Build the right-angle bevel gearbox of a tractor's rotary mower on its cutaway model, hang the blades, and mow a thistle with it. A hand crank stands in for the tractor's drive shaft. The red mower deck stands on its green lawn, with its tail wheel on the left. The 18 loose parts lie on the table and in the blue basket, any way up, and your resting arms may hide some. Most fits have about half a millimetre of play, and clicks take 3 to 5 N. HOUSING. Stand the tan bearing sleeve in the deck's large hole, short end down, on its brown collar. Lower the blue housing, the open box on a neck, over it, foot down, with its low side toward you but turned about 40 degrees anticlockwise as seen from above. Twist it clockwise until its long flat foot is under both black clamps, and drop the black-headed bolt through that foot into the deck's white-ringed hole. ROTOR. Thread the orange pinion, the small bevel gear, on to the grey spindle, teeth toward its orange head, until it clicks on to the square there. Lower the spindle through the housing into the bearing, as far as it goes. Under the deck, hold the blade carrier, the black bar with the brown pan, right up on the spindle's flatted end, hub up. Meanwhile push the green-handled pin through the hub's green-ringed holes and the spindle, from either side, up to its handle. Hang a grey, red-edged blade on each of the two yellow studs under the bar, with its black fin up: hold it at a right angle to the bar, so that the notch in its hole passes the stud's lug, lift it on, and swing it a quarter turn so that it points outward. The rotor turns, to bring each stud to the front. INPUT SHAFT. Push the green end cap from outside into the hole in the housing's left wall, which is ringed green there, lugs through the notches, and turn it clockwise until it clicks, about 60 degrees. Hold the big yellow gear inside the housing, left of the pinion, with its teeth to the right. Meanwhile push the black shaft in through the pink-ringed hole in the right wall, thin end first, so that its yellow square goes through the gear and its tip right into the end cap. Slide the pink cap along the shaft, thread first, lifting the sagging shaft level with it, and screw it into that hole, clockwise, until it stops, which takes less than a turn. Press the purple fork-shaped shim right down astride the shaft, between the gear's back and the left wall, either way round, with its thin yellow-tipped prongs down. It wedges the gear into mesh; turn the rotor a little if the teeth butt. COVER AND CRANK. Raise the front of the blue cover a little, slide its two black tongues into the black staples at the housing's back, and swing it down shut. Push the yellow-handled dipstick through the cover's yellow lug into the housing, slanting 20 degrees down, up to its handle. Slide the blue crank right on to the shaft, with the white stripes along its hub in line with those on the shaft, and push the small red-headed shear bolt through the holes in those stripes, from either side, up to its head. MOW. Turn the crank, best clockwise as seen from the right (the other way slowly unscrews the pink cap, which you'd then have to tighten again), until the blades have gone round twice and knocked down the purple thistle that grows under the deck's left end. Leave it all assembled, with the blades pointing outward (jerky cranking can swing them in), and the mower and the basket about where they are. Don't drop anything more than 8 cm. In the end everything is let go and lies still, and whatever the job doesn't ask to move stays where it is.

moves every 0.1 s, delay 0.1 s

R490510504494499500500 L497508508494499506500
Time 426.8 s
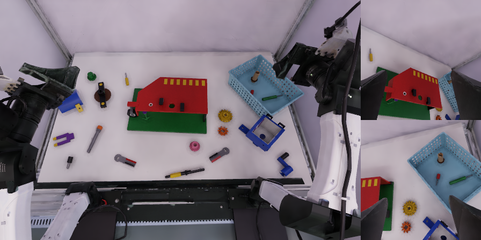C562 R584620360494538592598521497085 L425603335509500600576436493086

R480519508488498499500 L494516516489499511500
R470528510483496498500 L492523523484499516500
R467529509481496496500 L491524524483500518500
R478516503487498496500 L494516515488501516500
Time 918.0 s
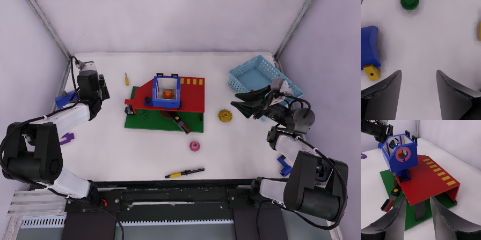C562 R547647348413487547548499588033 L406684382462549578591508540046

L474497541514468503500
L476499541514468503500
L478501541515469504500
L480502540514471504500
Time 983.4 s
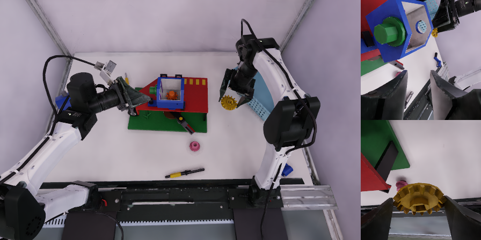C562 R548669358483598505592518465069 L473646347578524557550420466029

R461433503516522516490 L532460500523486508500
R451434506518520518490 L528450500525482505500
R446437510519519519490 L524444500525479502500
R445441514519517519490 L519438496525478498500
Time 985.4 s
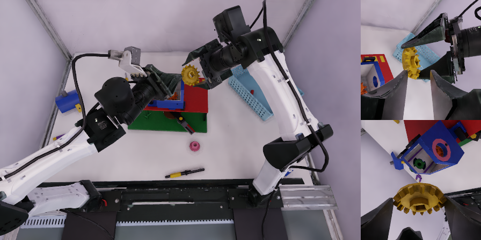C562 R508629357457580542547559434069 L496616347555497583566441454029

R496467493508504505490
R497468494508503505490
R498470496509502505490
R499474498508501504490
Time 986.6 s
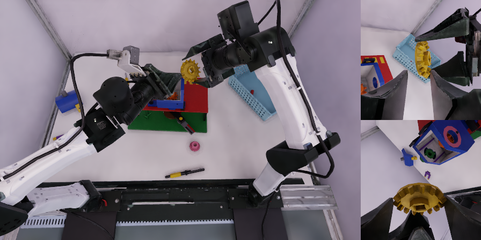C562 R508620354455575549542566438069 L495615346555496583566441454029

R498503503 L500502500
R498507503
R498509503
R499509503
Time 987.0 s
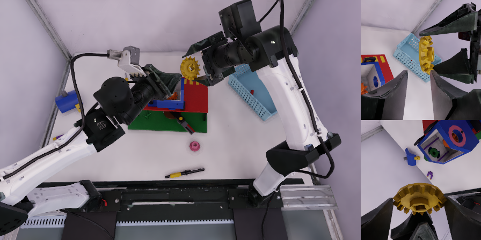C562 R508619354454574550541567439069 L495615346555497583566441454029

R499507502
R500504500
R501502499
R501501498
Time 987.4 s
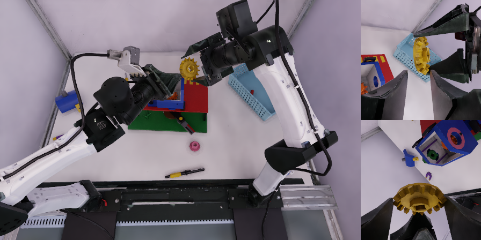C562 R507620355455575549542566437069 L495615346555497583566441454029

R501501498
R501501498
R501501498
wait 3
L506500506500502498500
L511499511499503497500
L513499513499504496500
L515498516499503496500
L512499515500502497500
L511497514501502497500
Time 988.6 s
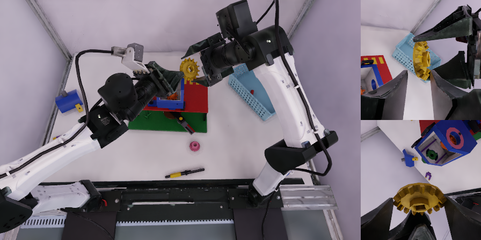C562 R507621355455575548542566437069 L498616350556498583566440454029

L510495513501502497500
L508496512501501497500
L509496512
L509498512
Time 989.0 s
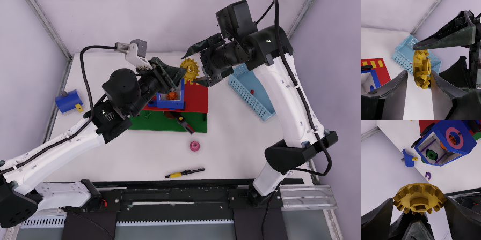C562 R507621355455575548542565437069 L499615352556497583565440454029

L508498512
L507499509
L505499506
L505498504
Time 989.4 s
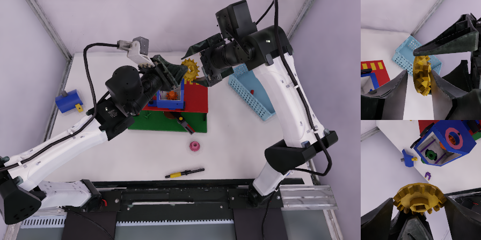C562 R507621355455575548542565437069 L500616354556497583566440454029

L505498504
L505498504
L504498504
L503499503
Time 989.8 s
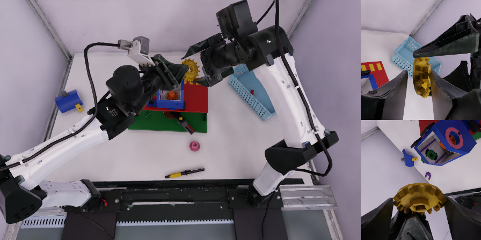C562 R507621355455575548542565437069 L501615355557496582565440453029

L501499501
hold
hold
hold
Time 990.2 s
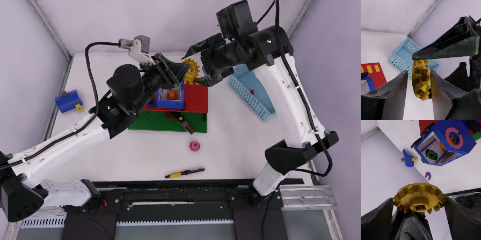C562 R507621355455575549542565437069 L501615355557495582563439452029

hold
hold
L500501500500499501472
L500501500500499501472
L500501500500499501481
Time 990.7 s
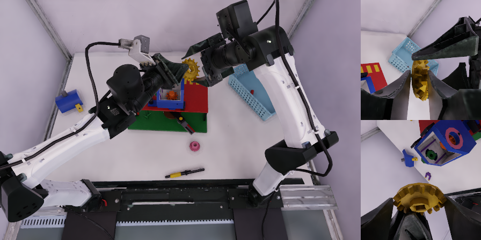C562 R508621355455575549542565437069 L501615355557495582564439453014

L500500499500500501487
L500500499500500501487
L500500499500500501487
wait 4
R500500501500500500514
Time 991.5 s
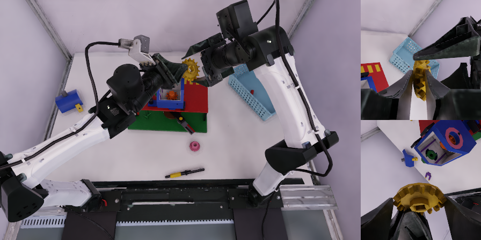C562 R507621355455575549542565437069 L501615355557496582564439453014

R500500501500500500513
R500500501500500500512
hold
hold
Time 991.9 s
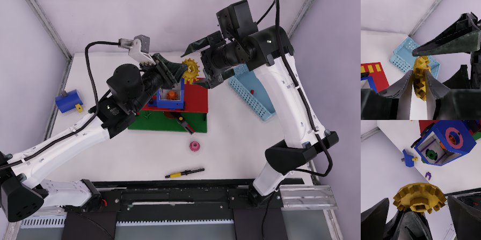C562 R507621355455575549542565437081 L501615355557496582564440453014

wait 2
R505495498
R510490495499499500500
R513482490
R513476486500500500500
R510487489
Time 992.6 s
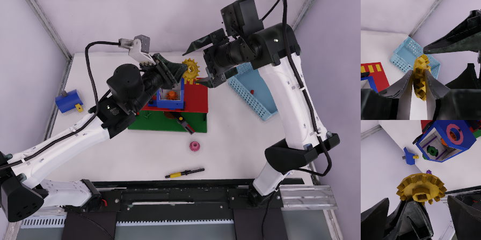C562 R510614353454573550541568439081 L501615355557496582564440453014

R506500492496501498500
R504509498495501498500
R502508501496501498500
R501505503
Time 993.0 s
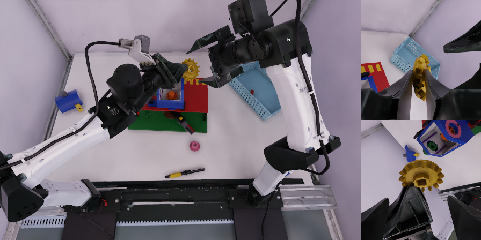C562 R511613350454574549542567438081 L501615355557496582564440453014

R501505503
R501504503
hold
hold
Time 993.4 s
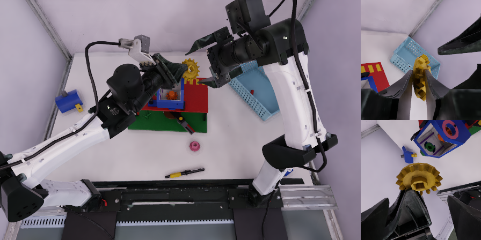C562 R511614351455576548543565437081 L501615355557496582564440453014

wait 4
R504496494501497499500 L488503507504501501490
R508494487501493497500 L475507514508502502490
R508494487501493497500 L476507513508502502490
R505500489502489496500 L470508512510504501490
R500510492502486494500 L472504508512507501490
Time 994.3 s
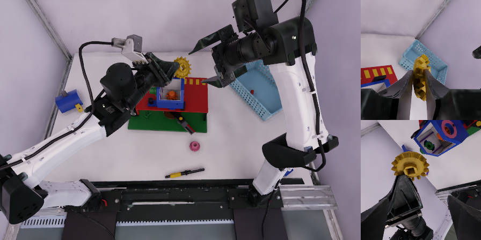C562 R514612348454575548545566440081 L493618361555495584567443453014

R498514494504484494500 L469505507513508501490
R498519494504481493460 L462505507513507501490
R499518493506480493460 L463505503513509502490
R500510493508480495463 L466505498513510502490
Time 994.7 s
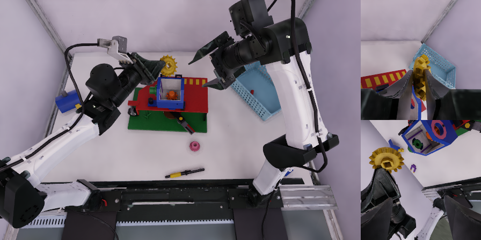C562 R513619347454579540558561446043 L481622366557490582567448447014

R500508491510479496490 L466506495514510503490
R501508489510478496494 L466508491514510504490
R501510490510479497500 L469510489513510505490
R501511490510477497500 L468510486513509506490
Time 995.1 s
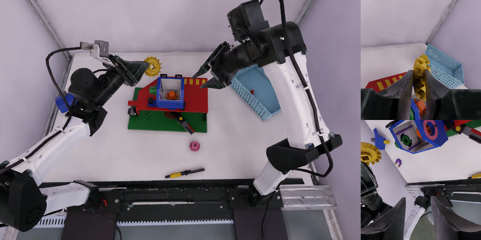C562 R514623345451580535570560460034 L467626367560485579566455440014

R501513490510476497500 L468511482514509507490
R500511491510478498500 L473511481512508507490
R501514490510477498500 L472514479512508508490
R502516488511476498500 L473516477512508509490
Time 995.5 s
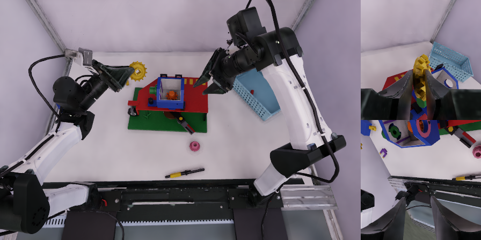C562 R515629342448581529578558477034 L456629364564481575566464434014

R502512490510479499500 L478516478510507508490
R502514489511477499500 L478519476510507510490
R502516489512474500500 L479519473511507511490
R504523486512471500500 L475523471510506512490
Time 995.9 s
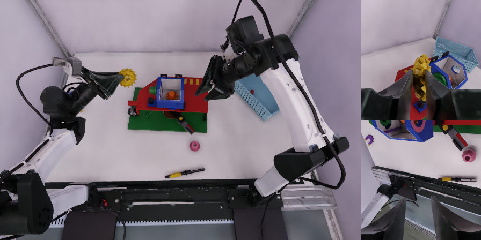C562 R517635339446581523582556495034 L447633359567480571567475430014

R504526485513470501500 L475526470509506512490
R504526485515469502500 L480526469508506512490
R504526485516468503500 L483526470508506512490
R503525485517468504500 L487525471506506511490
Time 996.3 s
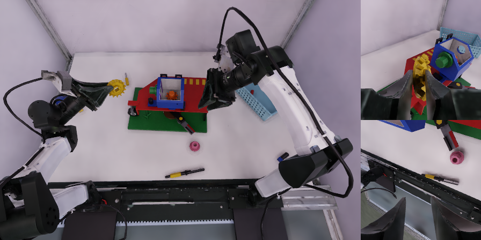C562 R520645335442581514581555520034 L438639352571481568567488427014

R503526485517468505500 L489524473505505511490
R503528484517469506500 L491523475504505510490
R503528483517469507500 L492523476503504509490
R503528483518469508500 L496519483501503506490
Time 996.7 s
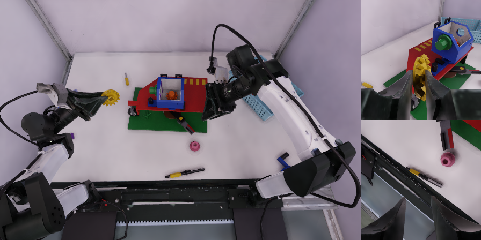C562 R522655330438578506571553546034 L434643346574484565566499425014

R502528482519469509500 L499515488499503503490
R501529481519470510500 L502511493498502502490
R501530480519470511500 L501511495497501500490
R501529480519471512500 L500512497496500499490
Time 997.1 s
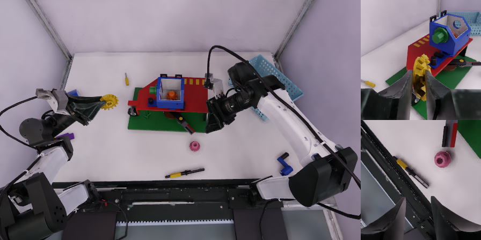C562 R525665324433575499554549569034 L434644343576485563564505423014

R500529480520471512500 L499513498495500498490
R499529479520472513500 L499512498495500498490
R498529477521472514500 L499508500496500499490
R498529476521473515500 L499505501
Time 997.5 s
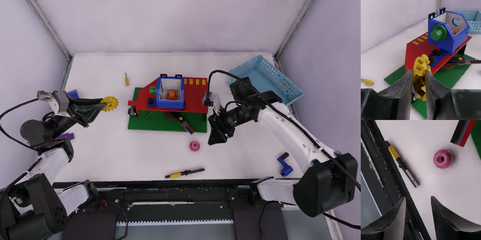C562 R527676318429570493531541586034 L434646342576486563564503423014

R498529475521474516500 L499503501
R497528474521474516500 L499503501
R496526475521476516500 L499502501
R494517481516481514500
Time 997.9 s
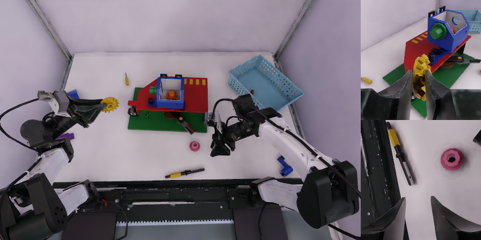C562 R529686310424564487508528596034 L434647343576487563564501423014

R494513483515484514500
R494510484513486513500
R495512481511487512500
R495510481509488511500
